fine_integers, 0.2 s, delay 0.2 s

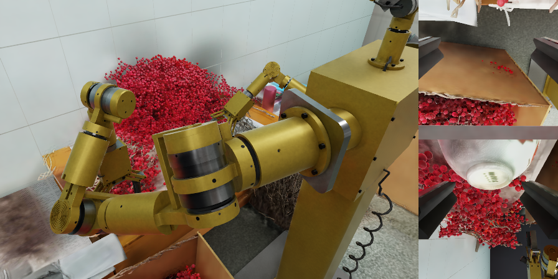R 466 52 72, 14 78 -61, -99 17 0, 69. L 350 490 88, -1 0 -100, 1 -100 -1, 90. Camera -253 667 767, 61 -52 -60, -65 -76 0
46630,5164,7198,-15083,17912,7350,6874,34953,49031,8767,-31365,-148,129,9045

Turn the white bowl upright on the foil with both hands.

46467,5103,6813,-15088,17913,7359,6986,34966,49033,8773,-31360,-173,100,9045
